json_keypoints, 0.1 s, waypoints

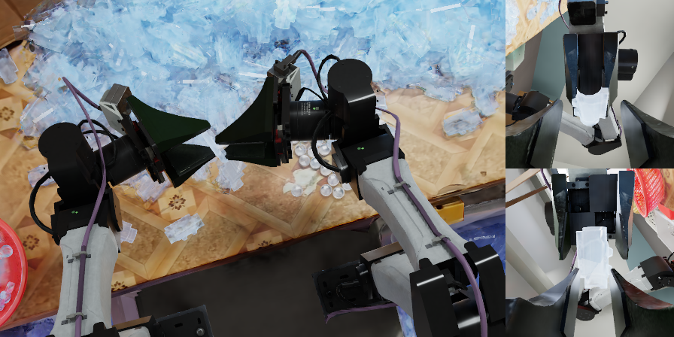R 251 -13 228, 27 95 -13, -41 0 -91, 32. L 268 18 221, 26 -96 -11, 38 -1 93, 63. Camera 61 4 1058, 17 -5 -98, -28 -96 0
{"right": {"points": [217.7, -127.4, 242.7, 261.3, -12.9, 251.2, 239.9, -13.0, 203.9]}, "left": {"points": [237.1, 133.4, 234.3, 283.9, 18.0, 258.8, 252.6, 18.7, 182.3]}}

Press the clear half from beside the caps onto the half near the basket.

{"right": {"points": [217.1, -127.4, 243.2, 258.7, -13.0, 246.9, 241.2, -13.1, 208.8]}, "left": {"points": [237.2, 133.2, 235.8, 284.7, 17.9, 258.8, 254.0, 19.2, 182.9]}}
